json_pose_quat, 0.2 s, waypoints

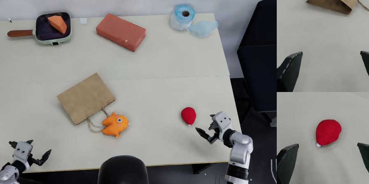R 289 -307 96, 66 51 -56, 58 -81 -6, 82. L 242 347 65, 74 -37 -56, -47 -88 -3, 82. Camera 9 -31 983, 44 -2 -90, -6 -100 -1
{"right": {"position": [0.289, -0.307, 0.096], "rotation": [0.168, -0.844, -0.256, -0.441], "gripper": 0.082}, "left": {"position": [0.242, 0.347, 0.065], "rotation": [0.099, 0.854, -0.222, 0.460], "gripper": 0.082}}

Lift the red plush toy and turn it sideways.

{"right": {"position": [0.300, -0.299, 0.087], "rotation": [0.150, -0.864, -0.249, -0.412]}}
